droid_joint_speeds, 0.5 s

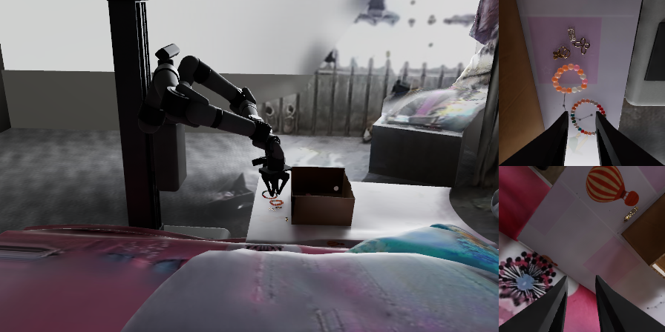R joints -68 64 -74 -100 -15 -15 -67, 415 -247 149, 0 1 -100, 73 68 1, 27. L joints -53 21 -72 -109 -20 78 -72, 392 -13 97, 0 -1 -100, -100 0 0, 26. Camera 485 -1816 819, -10 93 -34, 99 10 0

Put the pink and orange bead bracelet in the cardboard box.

[0.18, -0.09, 0.04, 0.18, -0.69, -0.82, 0.38, 0.70, 0.19, -0.05, -0.01, 0.16, -0.07, -0.10, 0.12, 0.72]
